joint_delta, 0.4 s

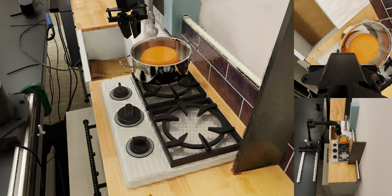R joints 21 9 11 -11 64 -27, 326 94 113, 14 -13 -98, 78 -60 19, 17. Camera 226 -456 356, 18 77 -62, 97 -26 -4

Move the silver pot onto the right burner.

R496505503508494499501
